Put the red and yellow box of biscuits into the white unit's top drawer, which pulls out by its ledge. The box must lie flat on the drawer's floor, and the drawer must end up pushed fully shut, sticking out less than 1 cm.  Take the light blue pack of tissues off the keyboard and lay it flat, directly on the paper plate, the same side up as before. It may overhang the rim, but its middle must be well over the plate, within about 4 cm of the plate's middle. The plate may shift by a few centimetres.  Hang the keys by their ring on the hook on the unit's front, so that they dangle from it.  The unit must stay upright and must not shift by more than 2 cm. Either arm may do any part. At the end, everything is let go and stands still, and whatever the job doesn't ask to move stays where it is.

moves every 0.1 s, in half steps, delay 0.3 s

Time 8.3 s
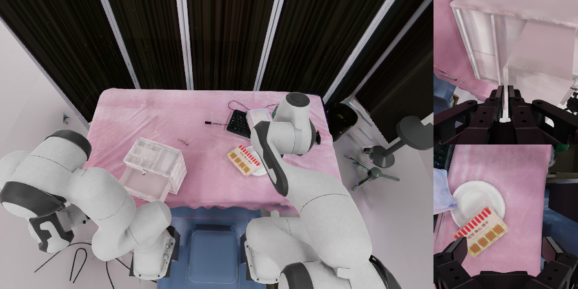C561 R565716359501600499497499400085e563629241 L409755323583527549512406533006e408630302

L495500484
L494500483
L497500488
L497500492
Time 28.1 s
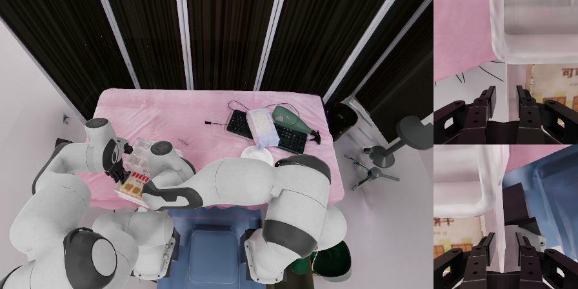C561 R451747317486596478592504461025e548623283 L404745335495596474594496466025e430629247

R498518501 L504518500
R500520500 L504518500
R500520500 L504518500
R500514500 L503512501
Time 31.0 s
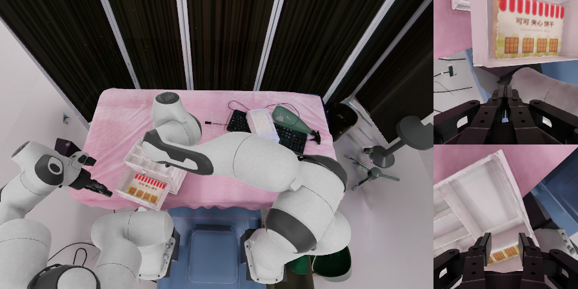C561 R456717351483597482567498425032e552622285 L400734317553584486579446472001e426639231

R511498571499522494500 L522540520510490486499
R512498573499524494500 L522524543513488490499
R511498571499524494500 L524518553514488492499
R513500570500522493500 L522514555515486493499
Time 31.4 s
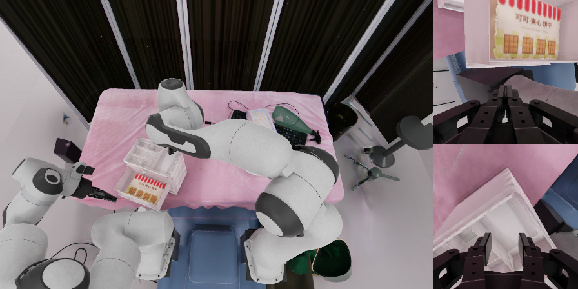C561 R458717365484597484553495415032e549624292 L404742316564577494573437474001e423639232

R511502571500522493500 L520506558517484494499
R511504566499522494500 L519500557516486495499
R511510566499524494500 L521502560516486495499
R511514566499526491500 L523502563517484494499
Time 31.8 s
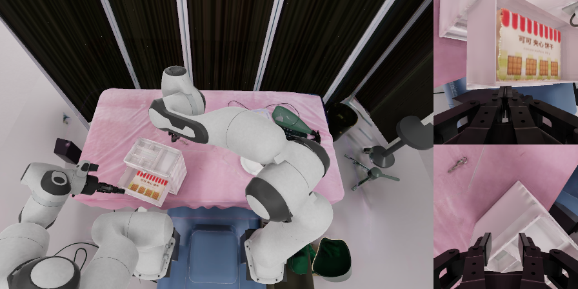C561 R461718380485598486537493407032e545627299 L409745328568573508572436474001e419640233

R508514554500522493500 L519502554516486495499
R505520553499524494500 L514502541510490496499e486502504
R507526557499528491500 L510500539508492497499e484496512
R505524546500520493500 L506502529506494499499
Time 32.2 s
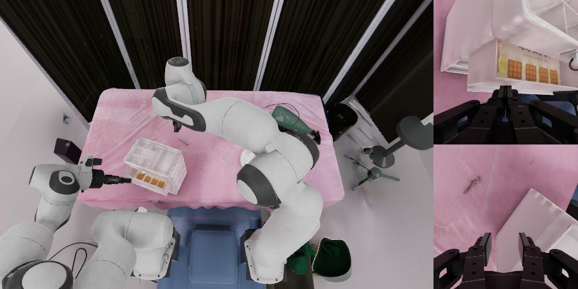C561 R463721393486598488519491402032e542631307 L414745340569568523572436474001e415641232

R503534538500520493500 L505502523
R503540538500528493500 L504502521
R503536536500520493500 L501500521
R499546529500518493500 L498502513
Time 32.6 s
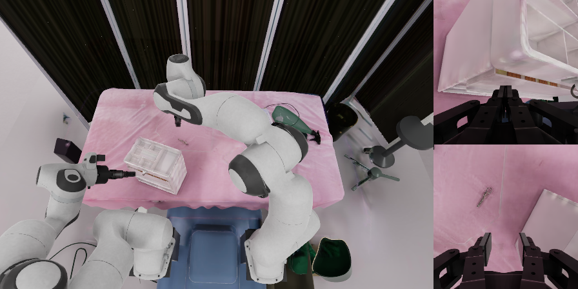C561 R464726402489599489501489401032e538635314 L416745345570566528572435474001e412642233

R498548523502524492500 L494500501
R498550520502520492500 L494500499
R496558517500520493500
R496556512502522492500
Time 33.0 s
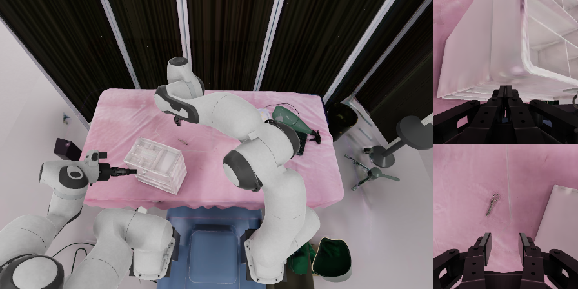C561 R464736408492599490483489402032e535640319 L417745348569566528572435474001e410642234

R495564510502522492500
R494570509502522492500
R496564512502520492500
R497552511503518493500
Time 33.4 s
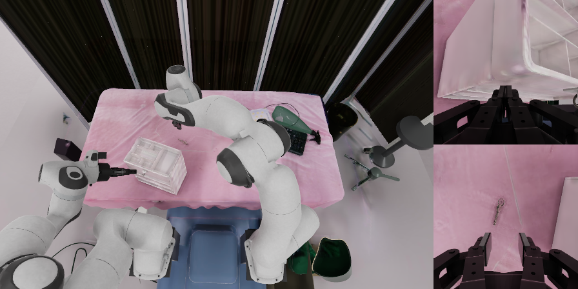C561 R463749410496599491468490406032e530645323 L416745348569566529572436474001e411642234

R495538508501514494500
R499530506501512494500
R500524507501510494500
R499522506502508496500
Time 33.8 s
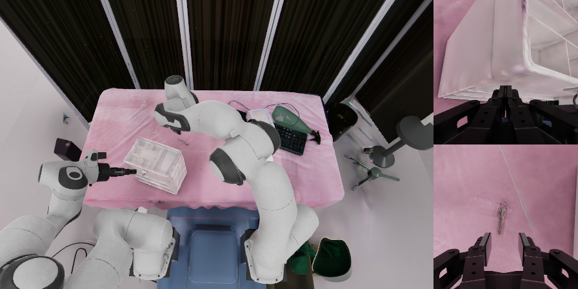C561 R462762411499600492455492411032e526650326 L416745348569566529572436474001e411642234

R497518507502506499500
R499514506501504497500
R500514504501504497500
R498514504501506497500
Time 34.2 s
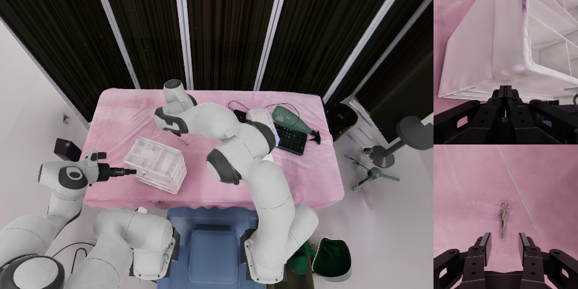C561 R462766412500600492450493414032e524653327 L416745348569566529572436474001e411641234

R498512504501506497500
R499510506
R500506504
hold
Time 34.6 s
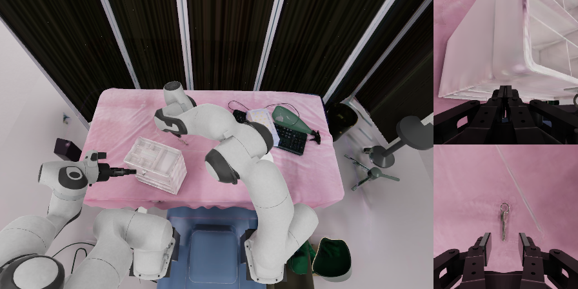C561 R462769412501600492447494415032e523654328 L416745348569566529572436474001e411641234

hold
hold
hold
hold
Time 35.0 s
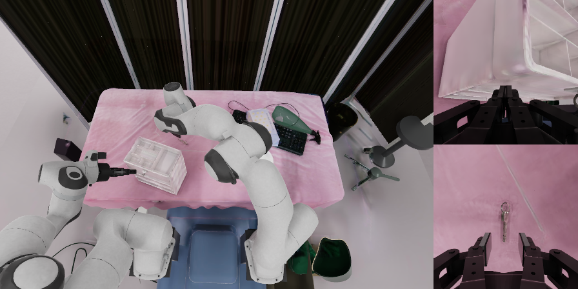C561 R462770412501600492447494416032e522656329 L416745348569566529572436474001e412642234

R502518499502502499500 L488494484
R501536497 L474488466
R500550496500504500500 L455476457498504501499
R500546496 L448466462497506502499
R501530497 L455468476494506501499
R499522498501502502500 L454468484492506503499
R499520498 L456472485492506503499
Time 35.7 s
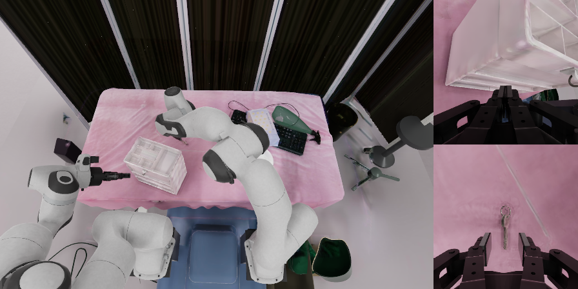C561 R462779411502600492444495417032e521658330 L408741341569567527572436474001e415642232

R499518498 L454472491492506503499
R498514497 L465478493494504501499
R496510498 L475486494494504501499
R499510498 L479488492
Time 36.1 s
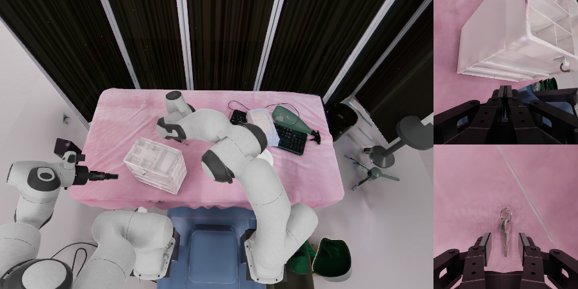C561 R462783411502600493444495417032e520660331 L399734338569569521572436474001e416640233

R499512498 L480490494
R499510498 L485492495498502501499
R499508498 L490494495e498492513
R497506499 L488494496496502500499e498490515
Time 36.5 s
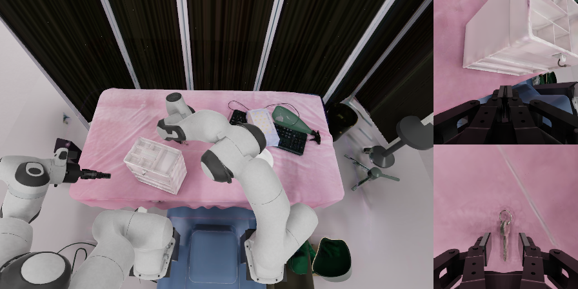C561 R462785411502600493444495417032e520661331 L394731337569570518572436474001e414639236

R497506499 L486494497
R497506499 L486492497497502499499
R500504500 L493496497
R498502501500500500468 L498500497
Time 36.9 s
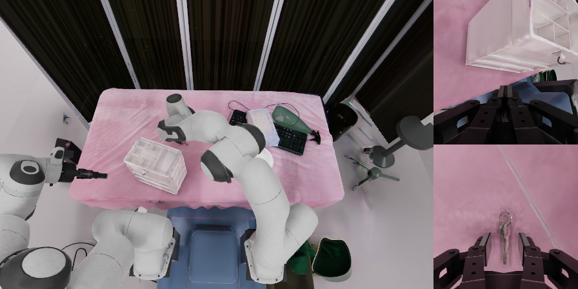C561 R462787411502600493444495417032e519662332 L391730337568571516572436475001e414638238

R498500501498500501468
R500500500498500501471
R499500498500500500481
R499500498501500502489
